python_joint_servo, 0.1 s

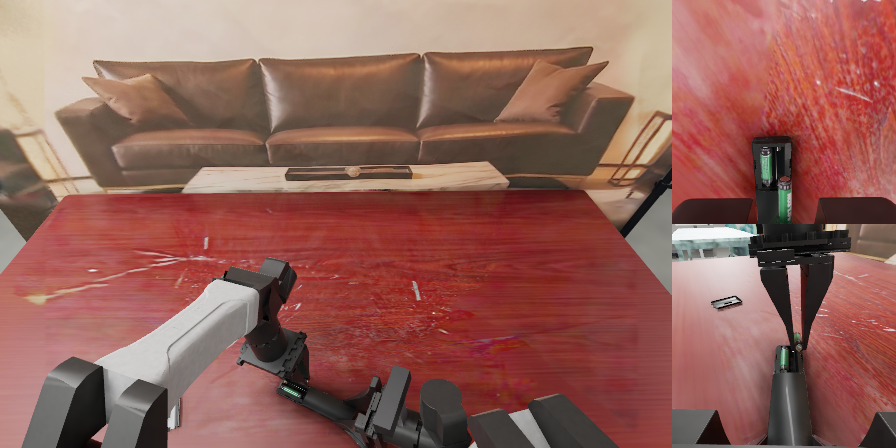R joints 14 114 26 66 -50 -18, 321 -21 9, 40 88 -25, 91 -41 0, 33. L joints -16 119 91 -60 7 -83, 363 52 58, 1 -13 -99, 92 -39 6, 8. Camera 81 -7 703, 73 1 -69, 1 -100 0
right.servo_j([0.236, 1.995, 0.457, 1.148, -0.874, -0.309])
right.gripper.move(0.033)
left.servo_j([-0.284, 2.069, 1.588, -1.044, 0.121, -1.444])
left.gripper.move(0.008)

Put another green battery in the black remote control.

right.servo_j([0.239, 2.004, 0.450, 1.098, -0.860, -0.314])
right.gripper.move(0.020)
left.servo_j([-0.293, 2.079, 1.580, -1.026, 0.119, -1.438])
left.gripper.move(0.000)
